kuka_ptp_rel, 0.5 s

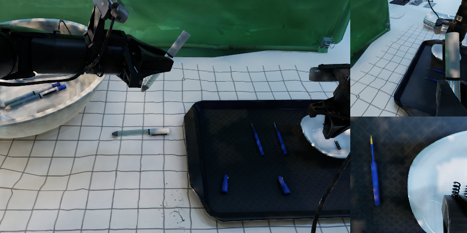R joints 0 113 -83 1 61 -4, 400 -296 54, 4 -1 -100, 7 -100 1, 5. L joints -8 103 -70 -87 58 109, 411 57 220, 34 -89 -30, -92 -38 8, 13. Camera 9 48 518, 67 -3 -74, -1 -100 3

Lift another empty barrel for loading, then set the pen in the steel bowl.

R: PTP_REL {A1 3.60, A2 -3.16, A3 1.47, A4 -2.77, A5 -2.57, A6 -43.11}
R: GRIP(0.0)
L: GRIP(0.0)
